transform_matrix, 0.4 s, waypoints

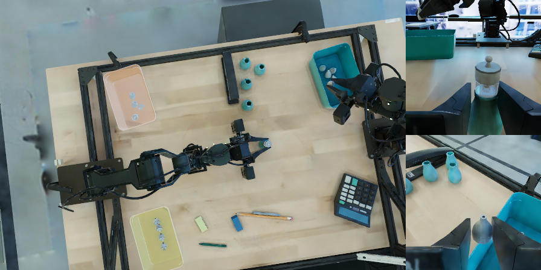R 180 -283 120, 61 58 -55, 69 -72 1, 19. L 34 -66 58, 6 -99 -11, -100 -6 -2, 22. Camera 34 131 1009, 6 -1 -100, -15 -99 0
right matrix: 0.393 0.691 0.606 0.180 0.382 -0.722 0.576 -0.283 0.836 0.005 -0.548 0.120; gripper: 0.019
left matrix: -0.012 -0.998 0.063 0.034 -0.109 -0.061 -0.992 -0.066 0.994 -0.019 -0.108 0.058; gripper: 0.022

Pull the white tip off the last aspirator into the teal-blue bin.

right matrix: 0.492 0.543 0.681 0.181 0.328 -0.840 0.433 -0.341 0.806 0.011 -0.591 0.100; gripper: 0.006
left gripper: 0.007
